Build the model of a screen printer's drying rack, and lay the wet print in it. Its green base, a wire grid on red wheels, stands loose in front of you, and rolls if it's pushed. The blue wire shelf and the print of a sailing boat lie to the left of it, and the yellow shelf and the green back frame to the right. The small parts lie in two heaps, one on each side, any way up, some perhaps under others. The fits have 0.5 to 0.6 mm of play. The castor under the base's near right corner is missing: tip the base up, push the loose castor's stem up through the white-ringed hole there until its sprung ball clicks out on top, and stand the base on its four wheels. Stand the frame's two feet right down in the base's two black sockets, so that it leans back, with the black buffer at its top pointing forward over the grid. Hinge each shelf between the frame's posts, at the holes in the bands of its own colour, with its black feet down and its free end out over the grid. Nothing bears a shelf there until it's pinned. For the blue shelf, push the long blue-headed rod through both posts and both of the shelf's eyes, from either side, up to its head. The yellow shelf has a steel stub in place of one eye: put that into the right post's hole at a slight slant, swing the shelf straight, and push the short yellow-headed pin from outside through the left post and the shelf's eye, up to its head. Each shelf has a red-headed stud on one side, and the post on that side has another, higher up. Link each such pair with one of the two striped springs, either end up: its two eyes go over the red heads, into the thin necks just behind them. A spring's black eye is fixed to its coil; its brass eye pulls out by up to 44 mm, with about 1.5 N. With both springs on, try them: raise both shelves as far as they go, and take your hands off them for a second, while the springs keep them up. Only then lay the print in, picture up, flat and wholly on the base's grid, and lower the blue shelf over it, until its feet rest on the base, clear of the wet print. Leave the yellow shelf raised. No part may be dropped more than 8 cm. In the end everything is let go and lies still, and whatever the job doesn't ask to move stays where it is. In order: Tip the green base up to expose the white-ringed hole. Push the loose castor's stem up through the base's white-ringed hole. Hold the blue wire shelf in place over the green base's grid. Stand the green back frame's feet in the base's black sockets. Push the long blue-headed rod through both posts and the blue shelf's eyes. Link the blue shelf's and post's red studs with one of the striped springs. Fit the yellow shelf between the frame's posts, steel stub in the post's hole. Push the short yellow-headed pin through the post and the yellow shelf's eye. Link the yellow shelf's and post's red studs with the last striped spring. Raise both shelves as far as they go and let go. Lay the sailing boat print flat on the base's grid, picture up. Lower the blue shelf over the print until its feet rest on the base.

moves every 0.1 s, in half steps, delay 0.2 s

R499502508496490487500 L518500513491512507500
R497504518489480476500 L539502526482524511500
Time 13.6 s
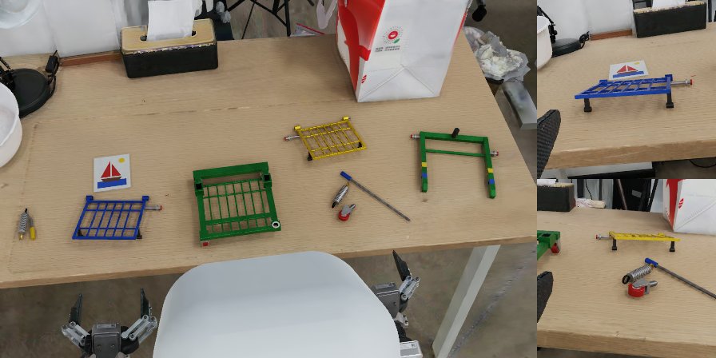C551 R543732397485503599599494515098e573730234 L434734380486505599599505514098e454729216

R500496524490478470500e623502557 L546488533483530516480e374518533
R498490524492478471500e626496566 L546486533483532516480e362518546
R492494523493474469474 L549488534481534517460
R496494524493474469474 L547486535483532516460
R500494526493476469460 L541484535486528514460
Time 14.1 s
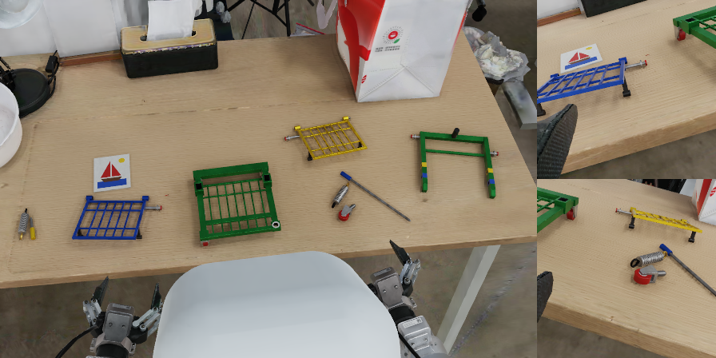C551 R543735401473515595593479530098e590730242 L442736385503520598599514494082e437732221

R498494526490478470463 L540486532486526514471
R498494524490478470461 L540484530488526512483
R500494524492478472475 L538486530488526512493e382482597
R502496527492478472488 L532492529486524512500e298406615
R502498527492480472500 L528496527488522514500
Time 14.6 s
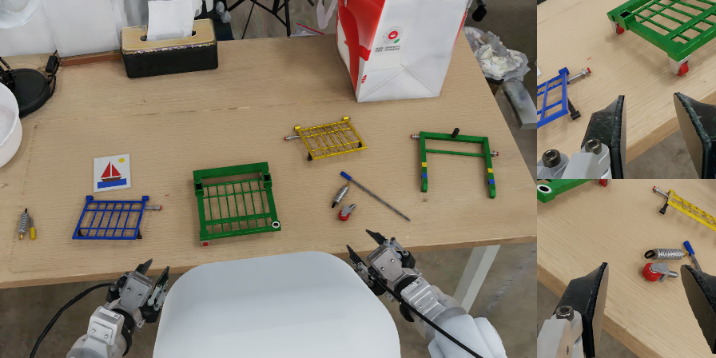C551 R541736406459535584574460553036e612727263 L455736392526538589591521465027e413735243

R500496524494480473500 L521502521487522518500
R499500522492480474500 L523500522488522514500e394384611
R501500522491480476500e558436588 L518496525490520515500
R503498523493482477500e552430585 L516494525490518515500
R505502521494482475500 L519492523490516511500e460416587
